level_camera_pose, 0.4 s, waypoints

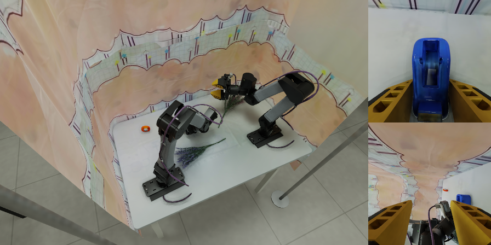R 159 792 835, -99 1 11, 2 100 9, 65. L 35 967 711, -32 74 60, 87 -1 48, 54. Camera 983, 0 80 60, 100 0 0
R540698459401501511502600509065 L509742428468574560587499548054

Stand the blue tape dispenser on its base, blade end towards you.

R541701458401505512506600508066 L508744427466572560587501549036
